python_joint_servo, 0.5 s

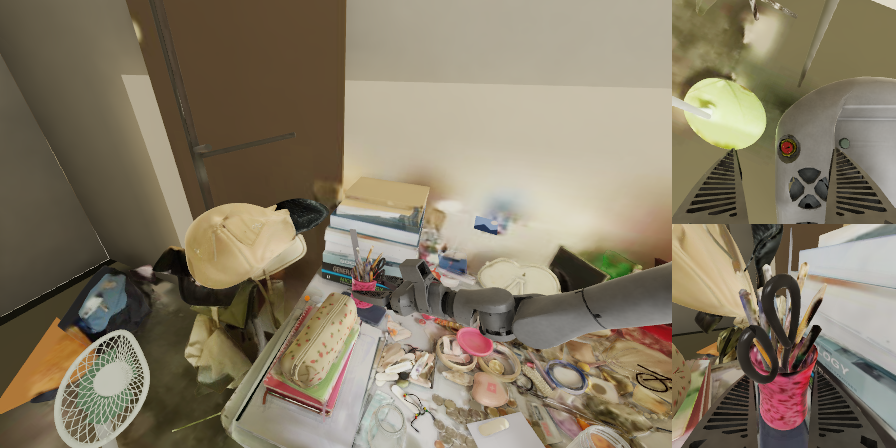R joints 37 -54 -140 -97 79 28 -2, 623 -67 98, 63 66 -40, 72 -69 1, 78. L joints 92 2 -2 -116 -1 64 -2, 162 250 -256, 18 1 -98, 1 -100 0, 119. Base. Camera 47 23 645, 86 -1 -51, -1 -100 0
right.servo_j([0.651, -0.945, -2.447, -1.695, 1.383, 0.491, -0.042])
right.gripper.move(0.078)
left.servo_j([1.597, 0.028, -0.035, -2.022, -0.012, 1.118, -0.028])
left.gripper.move(0.119)
base.move(0.000, 0.000, 0.000)

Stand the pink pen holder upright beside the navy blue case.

right.servo_j([0.543, -0.747, -2.277, -1.559, 1.456, 0.400, -0.085])
right.gripper.move(0.071)
